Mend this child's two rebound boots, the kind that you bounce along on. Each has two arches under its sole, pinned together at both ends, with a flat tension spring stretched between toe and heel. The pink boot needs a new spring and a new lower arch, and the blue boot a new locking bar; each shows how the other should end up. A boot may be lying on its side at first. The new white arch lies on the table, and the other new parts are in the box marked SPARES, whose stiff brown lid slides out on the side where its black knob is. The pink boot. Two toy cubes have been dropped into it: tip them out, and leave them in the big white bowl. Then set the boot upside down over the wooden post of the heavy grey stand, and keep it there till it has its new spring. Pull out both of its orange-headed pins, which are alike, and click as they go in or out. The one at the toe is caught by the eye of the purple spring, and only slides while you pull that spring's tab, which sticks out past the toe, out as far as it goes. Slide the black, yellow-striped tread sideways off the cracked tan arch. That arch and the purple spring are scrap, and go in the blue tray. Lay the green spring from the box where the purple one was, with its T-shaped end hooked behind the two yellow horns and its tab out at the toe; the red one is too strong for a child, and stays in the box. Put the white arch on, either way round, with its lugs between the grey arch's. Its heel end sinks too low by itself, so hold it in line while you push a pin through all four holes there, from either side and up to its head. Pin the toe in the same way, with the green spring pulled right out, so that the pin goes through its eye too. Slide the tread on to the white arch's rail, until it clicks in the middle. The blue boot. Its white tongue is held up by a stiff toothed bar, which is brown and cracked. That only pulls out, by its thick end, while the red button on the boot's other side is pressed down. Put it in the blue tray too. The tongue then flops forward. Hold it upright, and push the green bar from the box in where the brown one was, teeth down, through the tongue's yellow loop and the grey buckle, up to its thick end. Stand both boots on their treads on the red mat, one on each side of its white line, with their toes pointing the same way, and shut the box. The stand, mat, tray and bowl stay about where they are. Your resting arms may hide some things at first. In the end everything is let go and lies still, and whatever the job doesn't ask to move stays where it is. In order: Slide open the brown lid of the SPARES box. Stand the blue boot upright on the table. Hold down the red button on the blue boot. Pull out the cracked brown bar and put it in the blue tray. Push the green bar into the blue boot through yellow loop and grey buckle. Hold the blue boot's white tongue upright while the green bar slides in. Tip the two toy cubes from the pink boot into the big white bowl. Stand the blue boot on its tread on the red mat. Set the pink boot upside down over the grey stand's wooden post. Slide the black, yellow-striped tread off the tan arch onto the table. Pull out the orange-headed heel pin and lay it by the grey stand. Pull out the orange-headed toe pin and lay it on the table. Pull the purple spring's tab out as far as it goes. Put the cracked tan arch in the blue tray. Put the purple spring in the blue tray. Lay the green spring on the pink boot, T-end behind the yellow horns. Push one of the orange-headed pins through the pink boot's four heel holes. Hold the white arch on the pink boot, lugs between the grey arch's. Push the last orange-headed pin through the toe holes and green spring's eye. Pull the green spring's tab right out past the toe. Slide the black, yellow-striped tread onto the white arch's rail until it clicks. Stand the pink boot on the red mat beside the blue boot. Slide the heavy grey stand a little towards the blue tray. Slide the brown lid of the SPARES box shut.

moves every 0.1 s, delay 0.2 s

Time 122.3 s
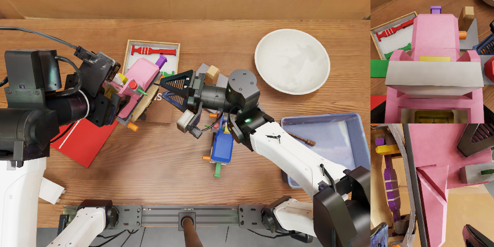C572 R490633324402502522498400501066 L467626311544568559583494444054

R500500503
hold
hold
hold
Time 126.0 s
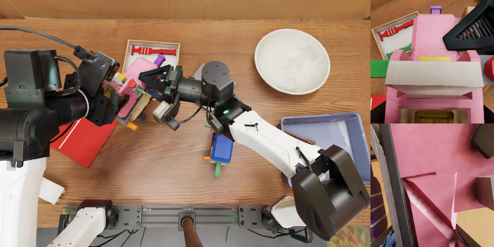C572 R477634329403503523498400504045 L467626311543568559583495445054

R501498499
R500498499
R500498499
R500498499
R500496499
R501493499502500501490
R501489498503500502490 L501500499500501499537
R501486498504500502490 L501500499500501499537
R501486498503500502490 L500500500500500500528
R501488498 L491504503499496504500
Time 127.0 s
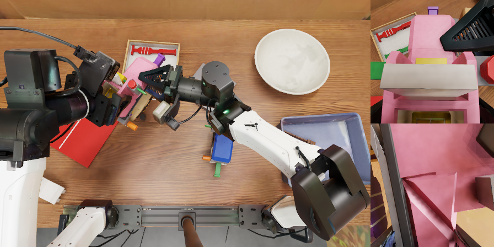C572 R477634329403502523498400502045 L468625311547566558582493443075

R501487498 L485498503501495505500
R501488498 L481491502502494505500
R501487499 L481485497502496505500
R501487499 L480484493502497504500
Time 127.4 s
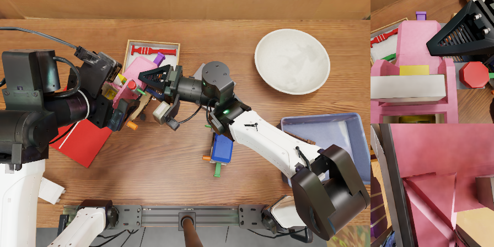C572 R477633329403502523498400501045 L470623310550564558580491441090

R501488499 L481483487500497502500
R501488499 L481483482499496501500
R512489504496504504490 L487497478498492495500
R522489509491508505490 L492513476498489489500
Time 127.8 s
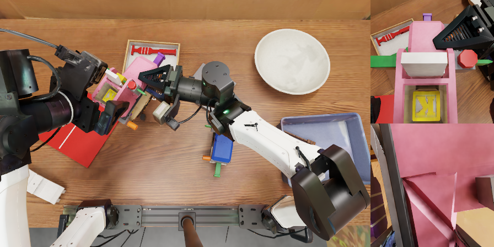C572 R477633329403502523498400501045 L465617305548564559581492442090

R530489511488511509490 L500531475495487483500
R535494512485514511490 L505539479493487478500
R537502512481515512490 L510544484489488475476
R539508513479516513490 L512545486488490474476
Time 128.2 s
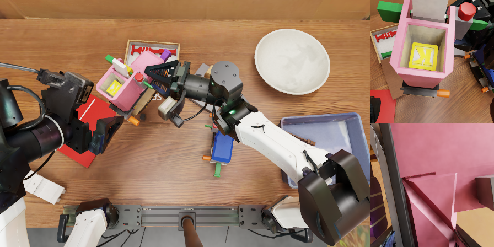C572 R484628331405495530508400506045 L465619296552556565584482449090

R541508514479517514490 L517544487488493474489
R542507516479518515490 L520543487488496475500
R543507515479518516490 L521541488487499475500
R544508515480518517490 L520542490486500476500
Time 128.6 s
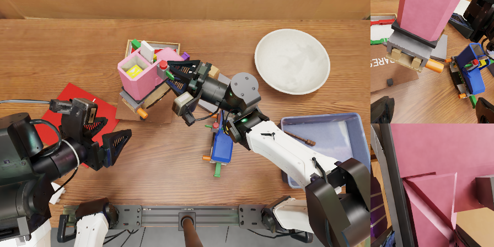C572 R495629334411489544521404518045 L470628291560546565580462453066

R544510515480518517490 L521542492485502477500
R544511515480518517490 L522542492485504477500
R545511515480518518490 L522542493483506478500
R545511514481518518490 L522543494482507479500
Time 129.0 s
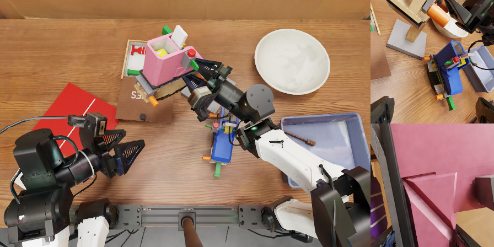C572 R508631337422484560539412528045 L477638288572535560567443453066

R545511513481518518490 L523542495481509481500
R545512513482518518490 L524543495479510483500
R545513512482518518490 L524544496477512484500
R546516512482518518490 L523546497476512485500
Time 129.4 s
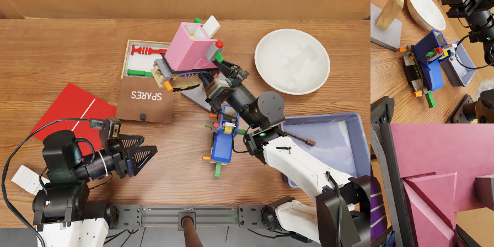C572 R520634340435483575558426533045 L485646286585524547547427450066

R545517511482518518490 L523546498475513487500
R545519511482518518490 L523544497475513489500
R545519511482517518490 L524543498475514491500
R545519510483517518490 L524542498476515492500
